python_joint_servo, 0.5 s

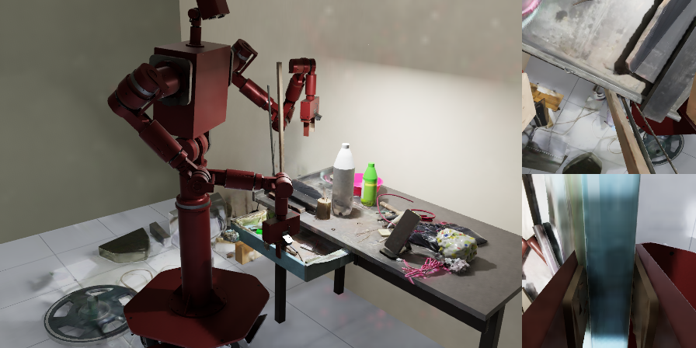R joints 136 -103 -111 -41 5 82 56, 380 -115 -48, 1 0 -100, -53 -85 0, 15. L joints 36 72 -64 -112 -55 140 -52, 336 408 274, 0 -2 -100, -3 -100 2, 74. Camera 871 -1677 856, -32 88 -34, 94 34 0
right.servo_j([2.368, -1.789, -1.944, -0.709, 0.079, 1.423, 0.973])
right.gripper.move(0.015)
left.servo_j([0.629, 1.260, -1.114, -1.955, -0.959, 2.440, -0.905])
left.gripper.move(0.074)

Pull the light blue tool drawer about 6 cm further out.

right.servo_j([2.265, -1.712, -1.945, -0.895, 0.096, 1.493, 0.942])
right.gripper.move(0.000)
